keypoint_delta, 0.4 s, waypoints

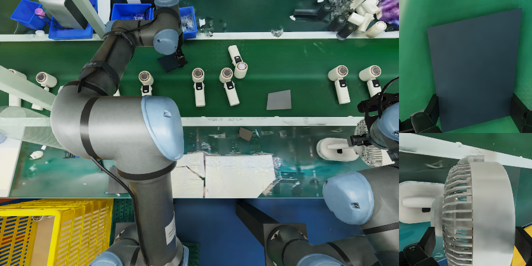R 545 525 100, 61 79 4, 79 -61 5, 87. L -106 738 540, 0 100 0, -41 0 91, 76. Camera 739, -1 97 23, 100 1 0

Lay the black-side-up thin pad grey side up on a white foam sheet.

R452441497485504508498506497 L501434497520500461485499534
